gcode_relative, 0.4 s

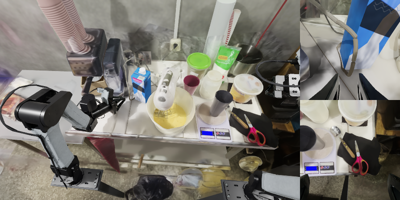R 271 -408 314, 46 -1 -89, -3 -100 0, 98. L 386 225 80, 73 -64 -23, -59 -77 25, 24. Camera -84 -2 732, 58 9 -81, 8 -100 -5

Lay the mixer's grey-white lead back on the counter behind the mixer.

T1 G91 G1 X0.0 Y0.0 Z0.0 A0.0 B0.0 C0.0 S98.2
T2 G91 G1 X-48.0 Y23.3 Z19.2 A0.0 B-0.5 C-0.1 S24.8
